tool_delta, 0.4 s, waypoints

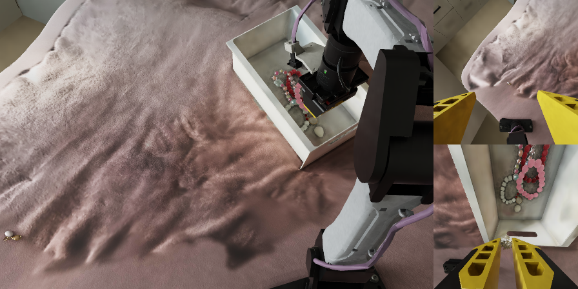R 203 571 498, 2 99 10, 85 -7 52, 16. L -375 385 308, -16 87 46, 96 2 29, 94. Camera 706, 1 81 59, 100 -1 0

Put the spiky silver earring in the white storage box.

R510538583499502499497 L500500500
